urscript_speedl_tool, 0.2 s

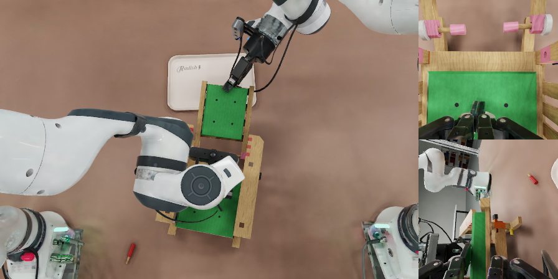R 35 833 465, -61 32 -73, 6 93 36, 26. L -17 910 185, 3 98 17, 98 0 -19, 0. Camera 1034, -2 94 35, 100 2 0

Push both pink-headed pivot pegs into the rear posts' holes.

speedl(in_tool([-0.010, -0.008, 0.020, 0.03, 0.00, 0.01]), a=5) # right
rq_move(254) # right
speedl(in_tool([0.000, 0.000, 0.000, 0.00, 0.00, 0.00]), a=5) # left
rq_move(254) # left
